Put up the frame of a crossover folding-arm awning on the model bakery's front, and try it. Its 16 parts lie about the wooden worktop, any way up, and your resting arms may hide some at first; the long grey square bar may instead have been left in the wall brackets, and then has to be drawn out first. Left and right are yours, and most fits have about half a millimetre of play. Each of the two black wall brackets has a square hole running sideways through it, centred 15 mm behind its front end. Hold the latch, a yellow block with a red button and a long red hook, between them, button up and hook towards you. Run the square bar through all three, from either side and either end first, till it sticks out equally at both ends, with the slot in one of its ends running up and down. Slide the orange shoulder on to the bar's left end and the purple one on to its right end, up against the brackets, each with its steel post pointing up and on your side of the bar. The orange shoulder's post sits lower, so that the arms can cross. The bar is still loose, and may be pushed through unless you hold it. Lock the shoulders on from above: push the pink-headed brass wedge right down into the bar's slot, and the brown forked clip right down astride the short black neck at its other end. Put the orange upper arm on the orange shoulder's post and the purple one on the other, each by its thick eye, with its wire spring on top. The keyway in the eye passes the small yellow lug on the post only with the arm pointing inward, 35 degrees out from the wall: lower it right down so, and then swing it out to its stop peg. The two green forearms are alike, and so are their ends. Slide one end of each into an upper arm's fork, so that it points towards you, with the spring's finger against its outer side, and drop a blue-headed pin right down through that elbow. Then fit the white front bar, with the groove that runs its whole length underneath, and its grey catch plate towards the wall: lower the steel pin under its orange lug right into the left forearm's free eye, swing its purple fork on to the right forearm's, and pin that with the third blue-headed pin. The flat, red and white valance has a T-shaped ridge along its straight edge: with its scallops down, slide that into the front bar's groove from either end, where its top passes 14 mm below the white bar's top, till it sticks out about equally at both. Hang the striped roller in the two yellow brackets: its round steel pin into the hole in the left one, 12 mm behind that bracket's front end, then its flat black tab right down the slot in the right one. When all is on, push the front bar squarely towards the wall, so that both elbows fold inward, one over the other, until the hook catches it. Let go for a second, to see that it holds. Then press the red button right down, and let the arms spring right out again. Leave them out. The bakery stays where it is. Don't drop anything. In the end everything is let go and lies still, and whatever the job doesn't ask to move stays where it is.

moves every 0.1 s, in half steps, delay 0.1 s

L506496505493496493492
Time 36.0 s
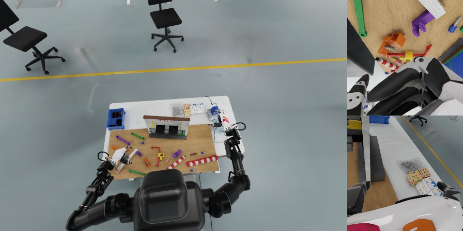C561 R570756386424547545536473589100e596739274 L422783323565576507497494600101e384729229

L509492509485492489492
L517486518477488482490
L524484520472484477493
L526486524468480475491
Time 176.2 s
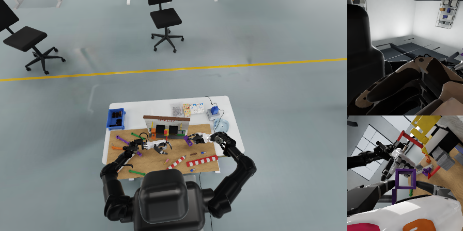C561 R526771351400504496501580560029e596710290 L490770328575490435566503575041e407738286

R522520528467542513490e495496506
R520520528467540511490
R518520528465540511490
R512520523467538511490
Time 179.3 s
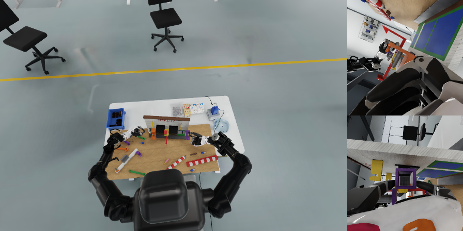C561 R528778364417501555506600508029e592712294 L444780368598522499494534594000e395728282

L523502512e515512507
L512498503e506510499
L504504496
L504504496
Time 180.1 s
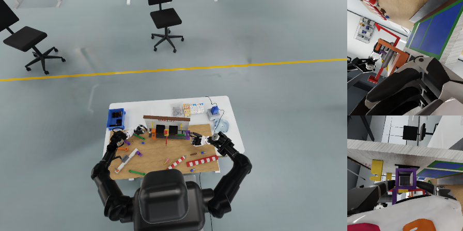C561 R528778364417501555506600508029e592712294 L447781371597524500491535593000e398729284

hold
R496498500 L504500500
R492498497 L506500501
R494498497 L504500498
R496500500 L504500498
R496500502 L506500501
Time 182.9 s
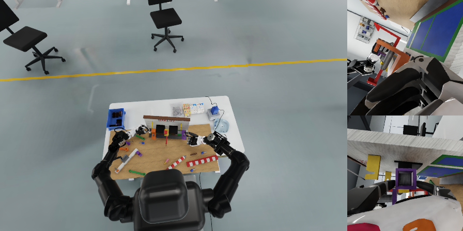C561 R521778364417501555506600507029e588709297 L450781371597524500491535593000e398730285

R492498501
R492500501
R492500501
R494498501
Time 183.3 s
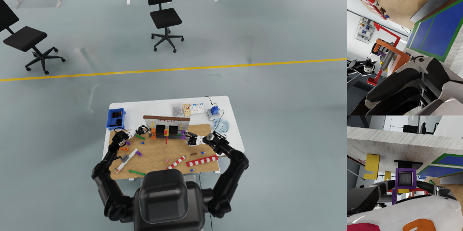C561 R520778364417501555506600507029e587708298 L450781371597524500491535593000e398730285

R494498501
R496498502
hold
hold
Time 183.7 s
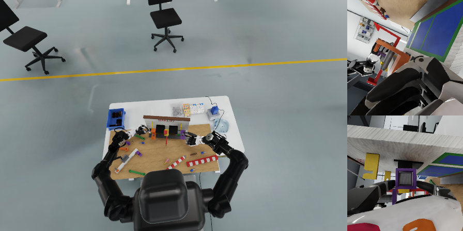C561 R519778364417501555506600507029e586708299 L450781371597524500491535593000e398730285

hold
R492498501
R484500501
R482500502
R484498503
R488498501
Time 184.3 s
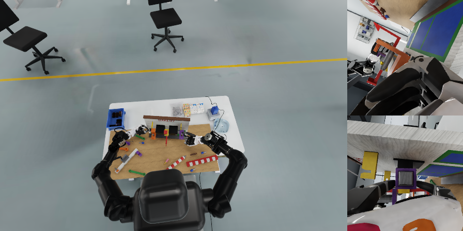C561 R516778364417501555506600507029e585709299 L450781371597524500491535593000e398730285

R488498501
R486498501
R488500501
R490500501
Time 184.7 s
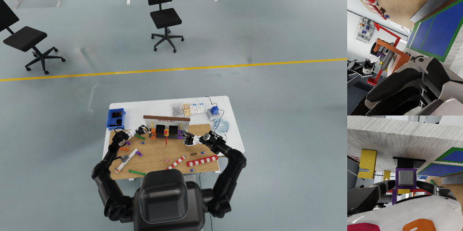C561 R514778365417501555506600507029e584709300 L450781371597524500491535593000e398730285

R492500501
R496500502
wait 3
R500500500 L496500500
L490500501
R500500500500500498514 L480500502
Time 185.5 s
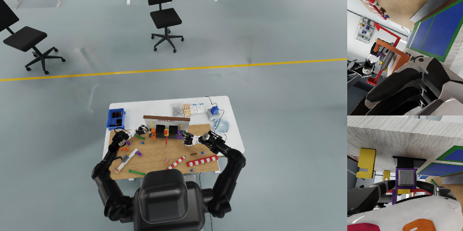C561 R513778365417501555506600507029e583709300 L450781371597524500491535593000e398730285

R500500500500500498508 L472500504
R500500500500500500513 L472498502494494495514
R500500500500500500509 L476498498487488491513
R500500500500500500509 L485504493477482486520
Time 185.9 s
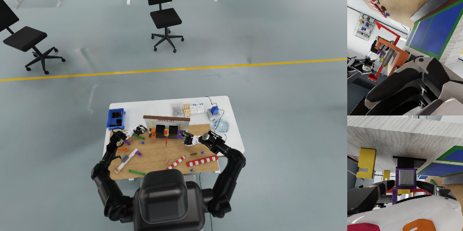C561 R513778365417501555506600507033e583709301 L446780371598521502490539592004e397730284

R502502500500500500507 L493508487470478481516
R510504495500500500505 L497508484468476477522
R517504489 L499508484466476477517
R532504479 L501510484466476477522
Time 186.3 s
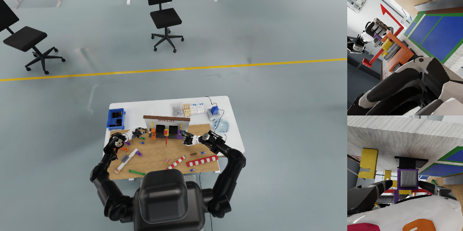C561 R513778365417500555506600508038e584709300 L445781369599509514484557581026e396731282

R542504474 L503506486466474477517
R532504483 L503508484464474477523e487490493
R515504493 L505508484466474477517e484486495
R504504498e496490504 L499498492470474479514
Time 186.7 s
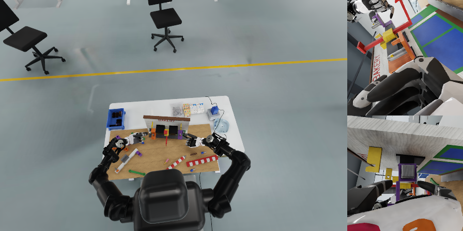C561 R519778361417500555506600508038e588707297 L447783364594496535483581556054e395732279

R504504498e494490503 L505500490468476477510
L505506488468476479507
L502498496472478481500
R502504498 L506496499477482484500
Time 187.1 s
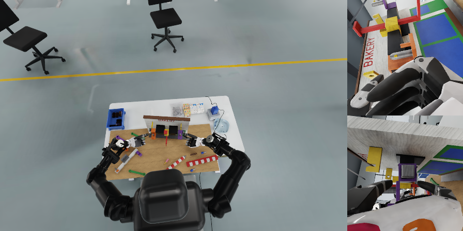C561 R519778361417500555506600508038e588706298 L449784362584491553490595531062e393730279

L506496503483484486500
L512496505487488489500
L514500505489492493500e503484516
L512500505494498495500e501484516
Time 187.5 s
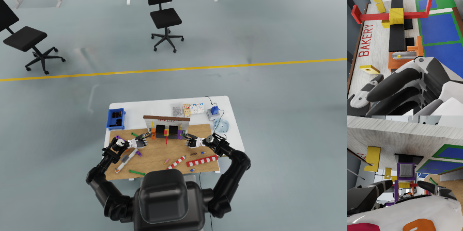C561 R519778361417501555506600508038e588706298 L451784361577492563497599517062e393729279

L499488512
L495494508
L498496504
L498496504
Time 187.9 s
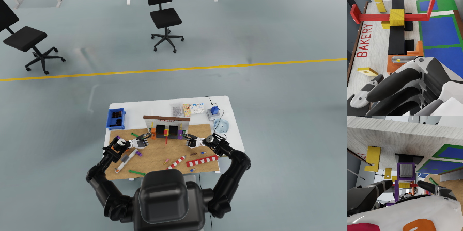C561 R519778361417501555506600508038e588706298 L452783362577491563498599516062e393727281

L498496504
L498498502
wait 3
L504500504
L507500509
L513498509
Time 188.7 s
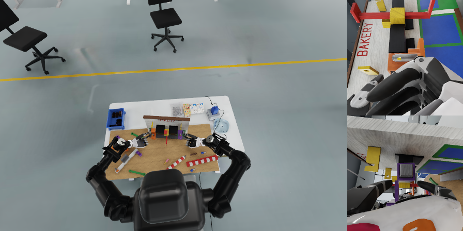C561 R519778361417501555506600508038e587706298 L451783363577491563498599516062e393727281

L513500507e505482516
L512502505e502478518
L505488512
L505492508
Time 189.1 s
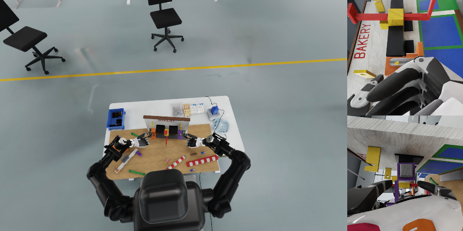C561 R519778361417501555506600508038e587706298 L454783364577491563498599516063e394725284

L506500505
L510502505
L512502505498498502500e507484515
L512502505e507482517
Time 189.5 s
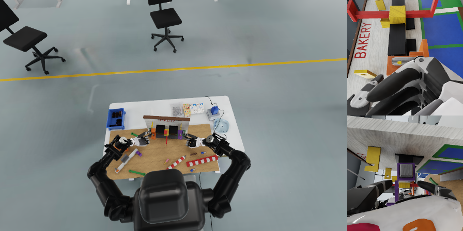C561 R519778361417501555506600508038e587706298 L454783365576492564498599516063e395724285

L511492509
L511498507
L510502505
L512502505
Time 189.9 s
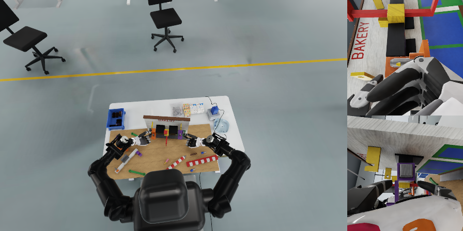C561 R519778361417501555506600508038e587706298 L456782367576492564497599516063e396722288

L510502501e507486513
L506502499500502500493e503486510
L504492504502502500493
hold
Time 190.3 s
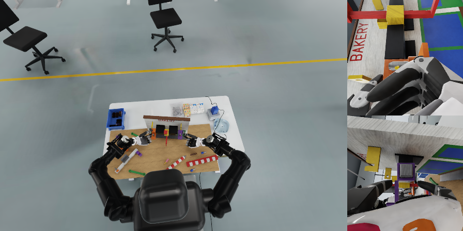C561 R519778361417501555506600508038e587706298 L457783367576492564497599516063e397721289

hold
hold
hold
L500502500500500500460
L500502500500500500460
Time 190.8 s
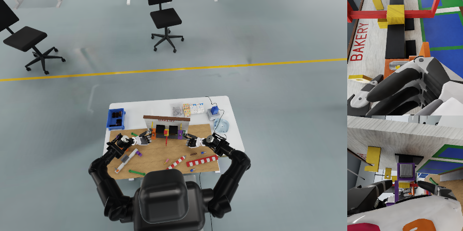C561 R519778361417501555506600508038e587706298 L457782367577492564497599516059e397721289

L500502498500500500460
L500502498500500500460
L500502500500500500460
hold
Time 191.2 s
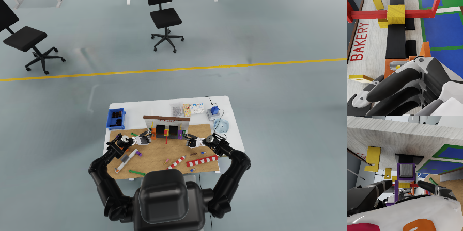C561 R519778361417501555506600508038e587706298 L457782367576492564497599516055e397721289

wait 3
L500500498
L502498498
L504498500
L506500501
L506500501
L506500501e501490506
L506500501e501490506
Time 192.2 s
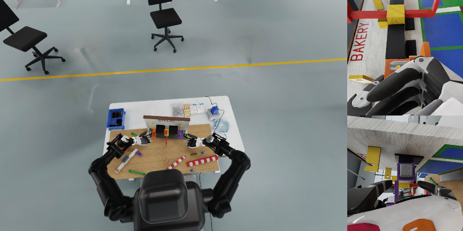C561 R519778361417501555506600508038e587706298 L457782367576492564497599516055e397721289

L504498500
hold
hold
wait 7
R506500497502502500500 L504500500500500500514
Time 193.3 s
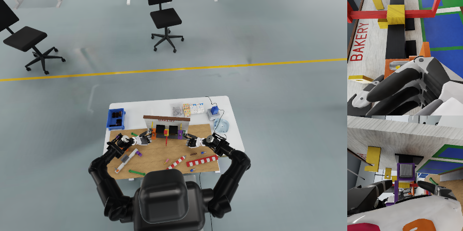C561 R519778361417501555506600508039e588706298 L457782367576492564497599516055e397720290

R513502493504502502500 L504500500500500500507
R508504497 L504500500502500500512
R502506502502504502500 L504500500502500500509
R498502504 L504500498500502500510
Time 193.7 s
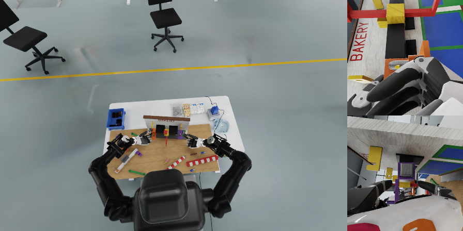C561 R520778360417499556505599510039e589706297 L457782368576492564497599517057e398720290

L502500496498502500508e501490506
L500498498500500500505e500490504
L500492504
hold
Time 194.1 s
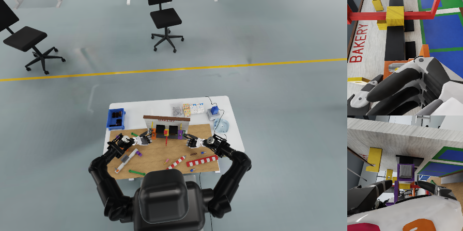C561 R520779361418498557504599510039e589707297 L458782367576492564497599516062e398719291

hold
L491502493
L485500489
L474502478
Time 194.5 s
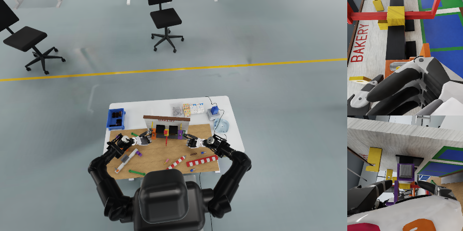C561 R520779361418498557504599510039e589707297 L457782367577492564497599516062e397718290

L463506469
L472506479
L489504493
hold
